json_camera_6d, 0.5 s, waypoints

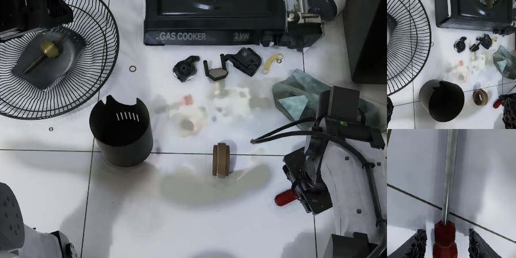R 191 104 829, 0 34 94, 43 85 -31, 38. L -207 -144 651, 47 -3 88, 88 -12 -47, 93. Camera 825, 0 -37 -93
{"right": {"position": [0.191, 0.104, 0.829], "rotation": [0.905, -0.401, 0.141, 0.425, 0.850, -0.310], "gripper": 0.038}, "left": {"position": [-0.207, -0.144, 0.651], "rotation": [-0.119, -0.993, 0.027, 0.875, -0.118, -0.469], "gripper": 0.093}}

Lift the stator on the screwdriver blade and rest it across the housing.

{"right": {"position": [0.192, 0.098, 0.835], "rotation": [0.905, -0.391, 0.168, 0.425, 0.838, -0.342], "gripper": 0.000}, "left": {"position": [-0.207, -0.144, 0.651], "rotation": [-0.118, -0.993, 0.027, 0.875, -0.117, -0.469], "gripper": 0.094}}
